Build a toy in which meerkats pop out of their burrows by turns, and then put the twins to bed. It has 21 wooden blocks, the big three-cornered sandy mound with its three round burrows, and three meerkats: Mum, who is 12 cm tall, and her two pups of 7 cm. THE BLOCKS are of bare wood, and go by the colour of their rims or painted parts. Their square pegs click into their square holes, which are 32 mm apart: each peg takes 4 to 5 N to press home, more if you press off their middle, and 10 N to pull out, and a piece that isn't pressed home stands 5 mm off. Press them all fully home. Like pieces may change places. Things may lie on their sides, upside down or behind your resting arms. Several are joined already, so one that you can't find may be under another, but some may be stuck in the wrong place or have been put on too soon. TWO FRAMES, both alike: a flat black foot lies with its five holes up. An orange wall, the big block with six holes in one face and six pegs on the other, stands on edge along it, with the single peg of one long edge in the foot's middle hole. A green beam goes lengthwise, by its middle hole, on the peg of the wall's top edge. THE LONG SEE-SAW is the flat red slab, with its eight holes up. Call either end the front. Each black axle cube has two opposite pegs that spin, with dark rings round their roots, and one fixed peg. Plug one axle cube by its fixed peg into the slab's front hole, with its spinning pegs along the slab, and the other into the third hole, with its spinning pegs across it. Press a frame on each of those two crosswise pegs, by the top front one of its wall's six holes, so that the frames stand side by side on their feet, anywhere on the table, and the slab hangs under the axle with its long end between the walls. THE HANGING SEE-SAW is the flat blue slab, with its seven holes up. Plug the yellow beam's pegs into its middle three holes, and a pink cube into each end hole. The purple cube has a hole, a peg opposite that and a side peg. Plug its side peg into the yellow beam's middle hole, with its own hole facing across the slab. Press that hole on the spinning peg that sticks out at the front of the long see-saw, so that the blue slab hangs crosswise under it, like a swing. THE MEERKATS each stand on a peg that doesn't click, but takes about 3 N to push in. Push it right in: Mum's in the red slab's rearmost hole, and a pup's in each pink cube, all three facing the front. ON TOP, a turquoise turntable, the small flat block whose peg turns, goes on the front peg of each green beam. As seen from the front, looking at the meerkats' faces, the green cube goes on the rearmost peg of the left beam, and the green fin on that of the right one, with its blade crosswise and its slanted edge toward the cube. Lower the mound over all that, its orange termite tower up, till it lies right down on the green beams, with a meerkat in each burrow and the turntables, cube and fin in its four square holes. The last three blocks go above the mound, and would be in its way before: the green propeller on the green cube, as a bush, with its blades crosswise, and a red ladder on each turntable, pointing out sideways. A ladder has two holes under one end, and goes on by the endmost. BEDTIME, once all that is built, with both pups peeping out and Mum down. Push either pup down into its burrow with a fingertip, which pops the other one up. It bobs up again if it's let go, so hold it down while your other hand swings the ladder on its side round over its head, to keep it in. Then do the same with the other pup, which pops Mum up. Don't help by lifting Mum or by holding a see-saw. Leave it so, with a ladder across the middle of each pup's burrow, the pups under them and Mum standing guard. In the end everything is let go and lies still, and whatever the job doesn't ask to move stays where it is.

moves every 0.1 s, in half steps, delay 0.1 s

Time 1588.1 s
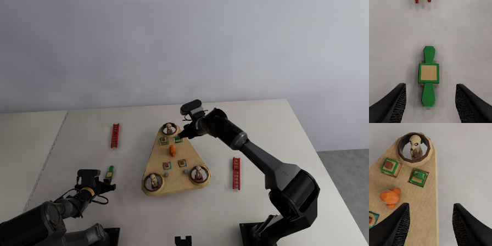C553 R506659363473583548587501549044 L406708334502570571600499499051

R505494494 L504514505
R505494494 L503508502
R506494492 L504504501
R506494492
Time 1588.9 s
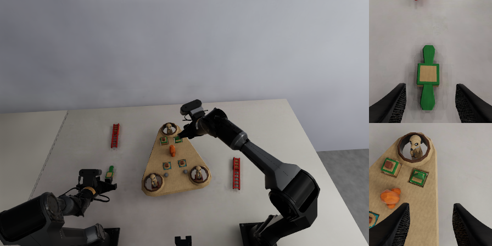C553 R506659363473583548587501549044 L407710335502570571600498499051

R505494494
R505494494 L502502497
R506494492 L502502497
R506494492 L501502496
R506494492 L501502496
R505494494
R505494494 L498508503
R505494494 L495514511499500502500
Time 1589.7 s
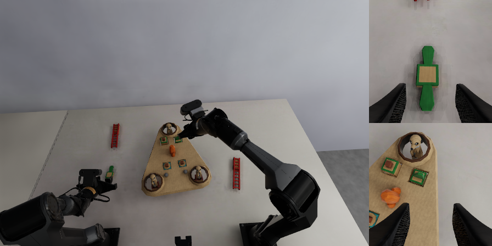C553 R507659363473583548587501549044 L407710335502570571600498498051

R504494495 L492522521
R504494495 L492524531
R504494495 L493522537
R504494495 L494518535
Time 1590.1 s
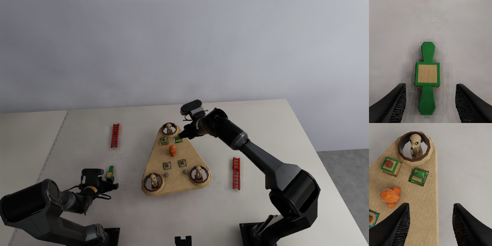C553 R507659363473583548587501549044 L407715337503572569600498498051

R504494495 L495514531
R502496497 L497506525
R501496498 L496504522
L498506520
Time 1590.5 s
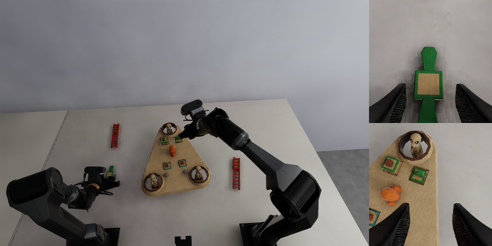C553 R507659362473584547587501549044 L407718340502572570600498498051

L498508520
L497504518
L497502518
L497504518
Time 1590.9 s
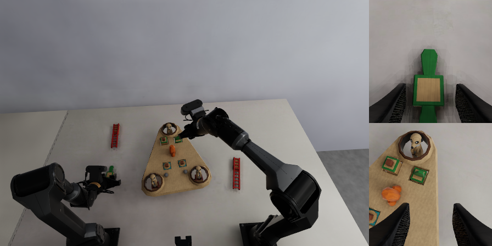C553 R507658362473584547587501549044 L407720342502572570600498498051

L497502515
L496498512
L497496510
L497496508
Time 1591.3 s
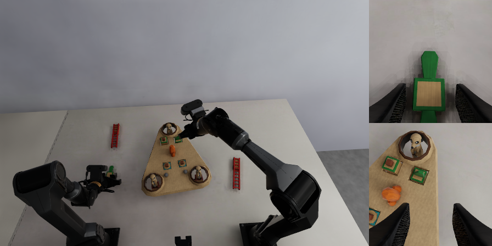C553 R507658362473584547587501549044 L407720343502572570600498498051

L497496508
L497496508
L497496508
L497496508
L498498506
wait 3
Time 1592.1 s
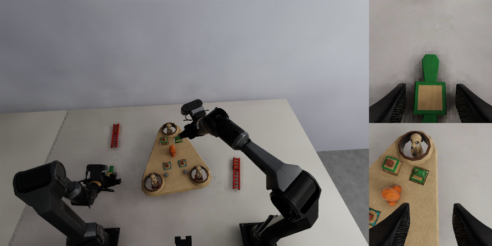C553 R507658362472584547587501549044 L406720344502571570600499498051

L499498502500500500460
L500500500500502500460
L500500500500500500465
L500500500500500500471
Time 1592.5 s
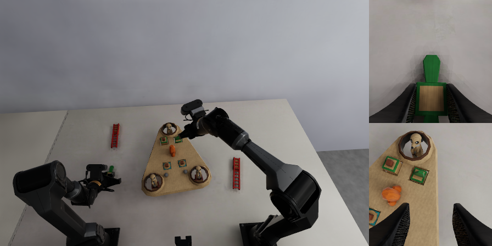C553 R507658362472584547587501549044 L406720344502571571600499498030

L500500500500500500471
L500500500500502500471
hold
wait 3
R496514495492500504500 L500488500
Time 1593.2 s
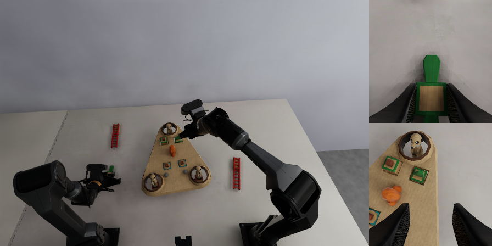C553 R507658362472584547587501549044 L406720344502571571600499498030

R490528490484500508500 L500478500
R483548483473500513500 L491454509498500506490
R476564475466500517500 L481438516495498511490
R473572476463500518500 L464444533489498522490
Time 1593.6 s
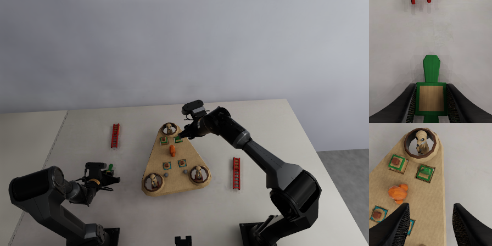C553 R506660361467585541587510548044 L405715346502571571600501497030

R473570476464500519500 L456460545485500528490
R476556482471502516500 L459474540486502527490
R476548485473502517500 L469474547481504526490
R474546489473504520500 L478470558477508525490
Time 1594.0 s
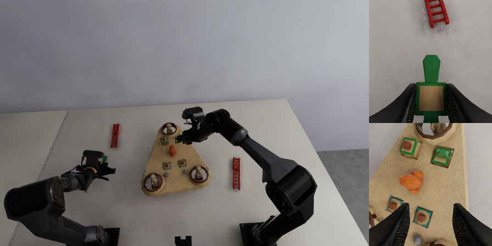C553 R502668357458587525585528544044 L399709354492575566599515494030

R477540491477504518500 L485474551479506522490
R477538494477506518500 L507476545475512514490
R476534495476508520500 L530476544471518509490
R480532498479508519500 L538478540472520505490
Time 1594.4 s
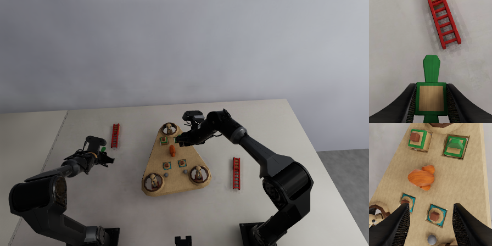C553 R499672355451585516583541538044 L396704363486579560596526488030

R480530500479510519500 L555476532476524495490
R479530502478510521500 L567476526479526492490
R480528503479510519500 L570476523480526490490
R482526504479512522500 L575472519483528490490
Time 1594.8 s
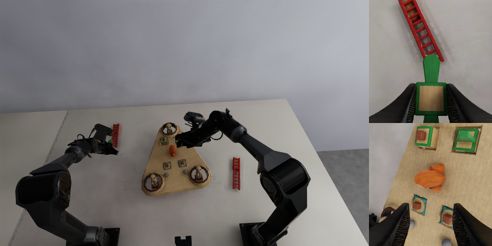C553 R496675355440580508578556527044 L405698372494586551592525470030

R484524508479514522500 L580470516484530488490
R485522511482514522500 L576472510487530488490
R487520515482516522500 L581470507488530486490
R487520518482516522500 L584468503488532486490
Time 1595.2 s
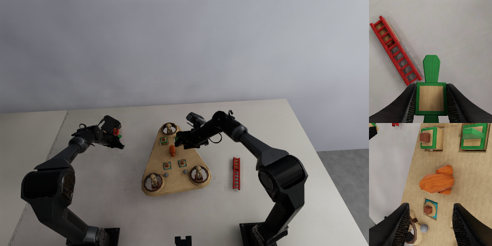C553 R493676356431572505572568516044 L415693376506589546587518454030

R488520516483516520500 L579470500488530486490
R492518521482518522500 L581468497491532486490
R494516525482520522500 L585466495492534484490
R495516524483518520500 L576470493493530485490
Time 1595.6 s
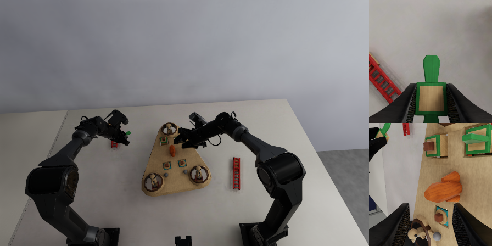C553 R492677358423563505563577504044 L427687378518590540579511440030

R497516528483520520500 L580470491494534484490
R499518532483522520500 L585468487496536482490
R500518527486518517500 L573476488496532485490
R504518525488516513500 L578478484497534483490
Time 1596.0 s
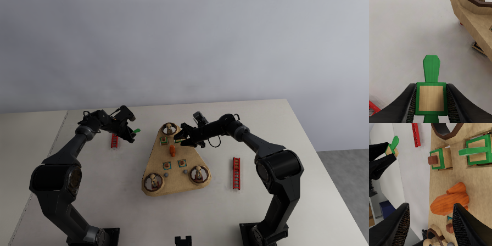C553 R491676363416554510553584491044 L438683379532588535567505426030

R504518525488516513500 L585478485497538480490
R503518517491510509500 L568482485496530485490
R501518508492506504500 L574484482500532483490
R502518501 L583486481501536481490
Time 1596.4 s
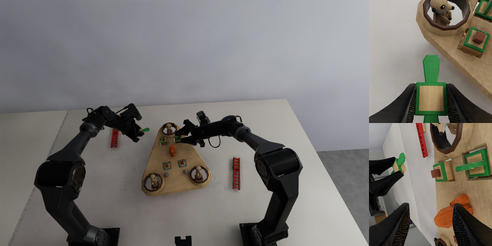C553 R492676367414548514546587485044 L448680379543586529555501416030

R501518498 L594484479505544476490
R501518498 L594484479505544476490
R500518497 L571486480502534480490
R500518497 L561486480503528482490
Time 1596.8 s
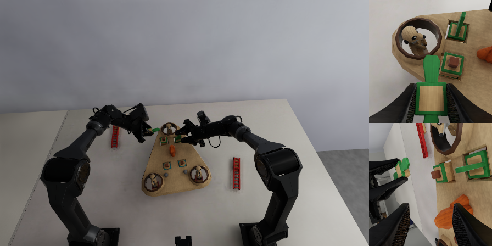C553 R492677367413548514546587484044 L461679378557579522536500407030

R498516499 L556488481502524484490
R500512500 L553488481503524485490
R500512500 L547490482503522485490
R500512500 L534490483501516488490
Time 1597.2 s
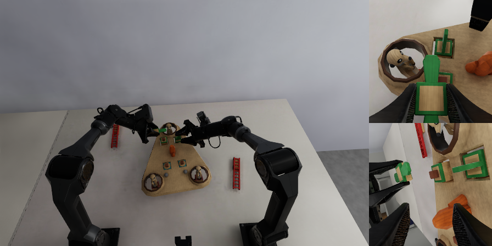C553 R492677367414548514546587483044 L467678377563575518526501403030

R500512500 L525498486499510492490
R500510500 L519504487497506493490
R500510500 L517508487496506495490
R500510500 L514512488496504495490
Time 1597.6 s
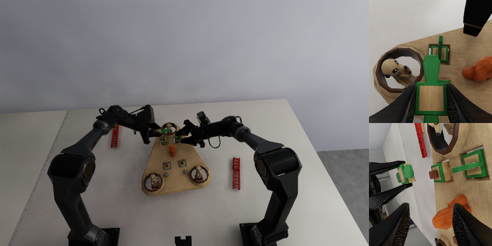C553 R492677367414548514546587483044 L470679377567573516521502402030

R500510500 L512516487496504495490
R500510500 L512514487496504495490
R500510500 L513508489496502495490
R500506500 L511502491496502495490
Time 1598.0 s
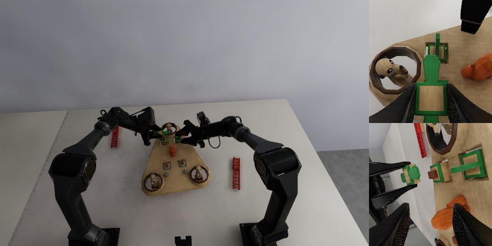C553 R492678367414548514546587483044 L471681376567572514519502402030

R500504500 L510500490495502496490
L511500488495502496490
L510498490
L510496490
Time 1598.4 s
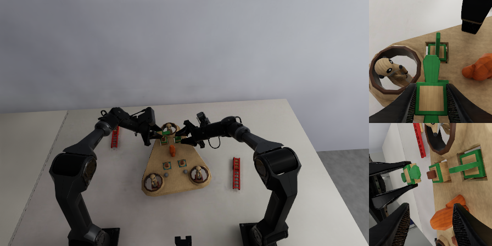C553 R492678367414549514546587482044 L471682376568572514519501402030

L510496490
L510496490
L510496490
L510496490
L509498491
L505498494
L504498495
L502498494
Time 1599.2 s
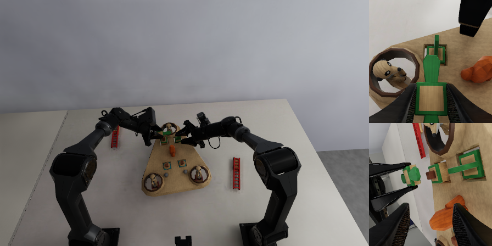C553 R492679367414549514546587482044 L472682376568572514519501402030

L502498494
L502498494
L502498494
L502498494
L501498496
L501498496
L502498497
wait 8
L503504500
L507508497500500497490
L510510497
L508514499
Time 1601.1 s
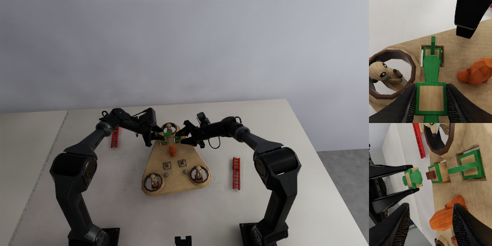C553 R492679367414549514546587482044 L473682375569571512518499402030

L509516501501500498490
L506518505
L505514506
L501514508
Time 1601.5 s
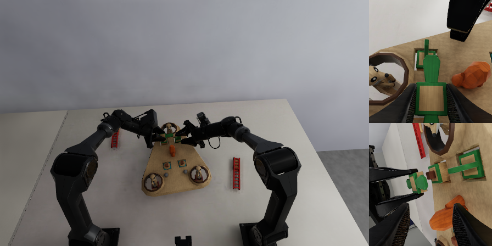C553 R492679367414549514546587482044 L475683373571570511517497402030

L500512507
L497510508
L498510506
L497510508
L497510508
L498510506
L497510508
L497510508
L497510508
L497510508
L498510506
L498508506
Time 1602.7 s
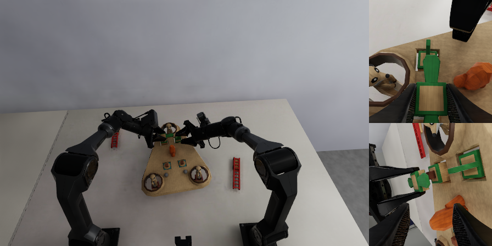C553 R492679367414549514546587482044 L475683374571570511518498402030

L498506503
L499504502
L499504502
L499504502
L499504502
L499504502
L499504502
L499504502
hold
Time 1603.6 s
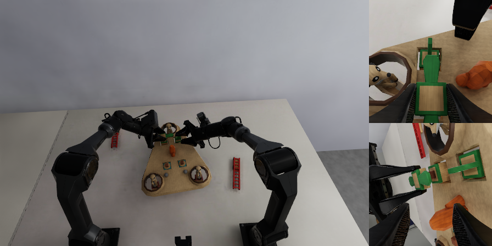C553 R492679367414549514546587482044 L475684374570570512518499402031

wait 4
L499502502
L496506502497502500490
L496508502
L496508502
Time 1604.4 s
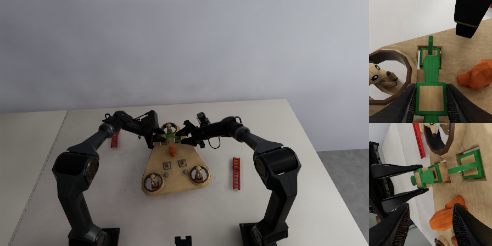C553 R492679367414549514546587482044 L475685374570570512518498402031

L499506502
L499508502
L500508500
L498506499
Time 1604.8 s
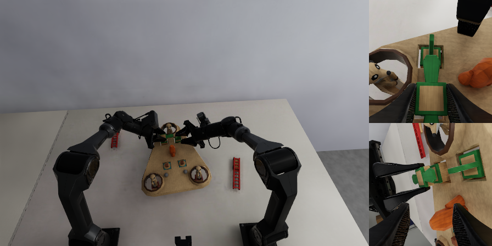C553 R492679367414549514546587482044 L475686375570570511518498402030

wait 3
L495512496499502504490
L490528493499504509490
L483542490498506513490
L477558488494506518490
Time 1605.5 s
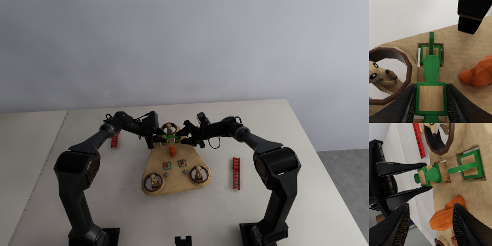C553 R492679367414549514546587482044 L475687375570570511517498402030

L476562485494506518490
L474564484493506517490
L477560484491504516490
L478560482489506515490
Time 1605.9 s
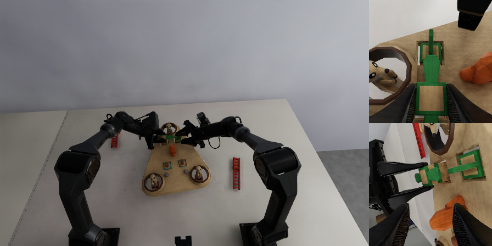C553 R492679367414549514546587482044 L474688375569572511516500401031

L491530489494502505490
L504500495496498495490
L502504497
L500510497
L498512496
L498510496
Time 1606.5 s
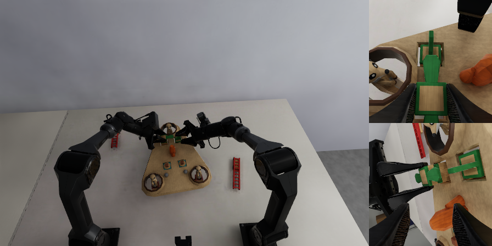C553 R492679367414549514546587482044 L475688375570571511517499401031

L497510498
L497512498
L498512496
L498510496
L497512498
L497512498
L497510498
L497510498
L497512498
L492518494495502506490
L486526492494502508490
L478546486492504514490
L471566482490506520490
L470572481489506522490
L466576478489508522490
L468574479489508519490
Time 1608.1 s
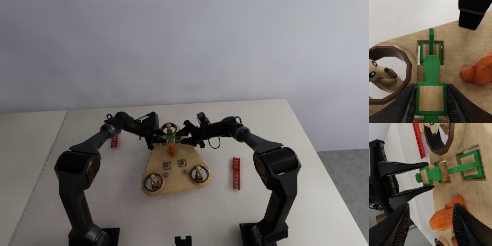C553 R492679367414549514546587482044 L474688375569572511517499401031

L468570479489508519490
L485532489494502505490
L503494500497498493490
hold
L498506496
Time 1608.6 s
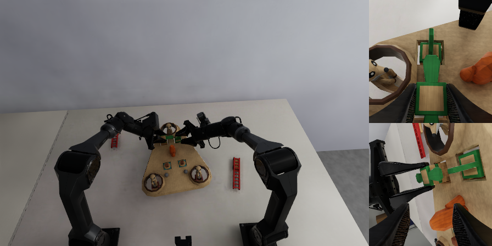C553 R492679367414549514546587482044 L474688375569572511517499401031

L498506496
L497506498
L497506498
L498506496
L498506496
L497506498
L497506498
L497506498
L498506496
L498506496
L497506498
L497504498497500500520
L497504498497500500520
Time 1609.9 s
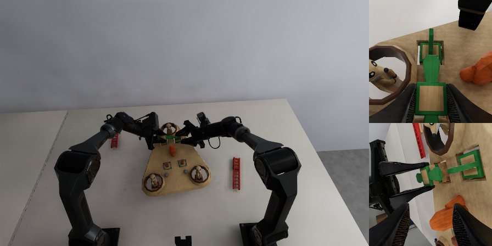C553 R492679367414549514546587482044 L474688375569571511517499401032

L497504498497500500516
L498502496
hold
hold
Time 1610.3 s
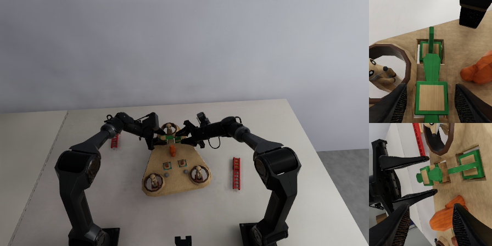C553 R492679367414549514546587482044 L474689374569571510517498401050

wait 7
R506478492499498494500 L492486501501500498500
R511454485498494489500 L484472501504500495500
R523430485500494480500 L476462500506500495500
R534412483503496475500 L472456497508500496500
